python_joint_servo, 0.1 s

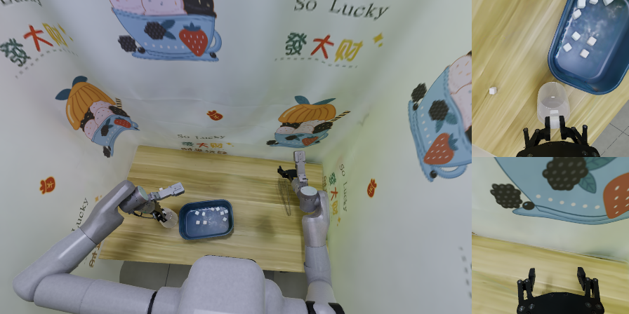R joints 15 15 -7 -103 21 61 -2, 563 -228 142, 79 14 -60, 17 -99 -1, 70. L joints -114 84 124 -119 -38 63 -50, 323 323 133, 8 -11 -99, -83 -56 -1, 15. Camera 74 -11 1181, 46 3 -89, 6 -100 0
right.servo_j([0.254, 0.268, -0.117, -1.792, 0.367, 1.070, -0.033])
right.gripper.move(0.070)
left.servo_j([-1.998, 1.460, 2.162, -2.070, -0.657, 1.106, -0.876])
left.gripper.move(0.015)

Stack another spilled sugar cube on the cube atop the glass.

left.servo_j([-1.978, 1.452, 2.166, -2.064, -0.682, 1.095, -0.839])
left.gripper.move(0.009)
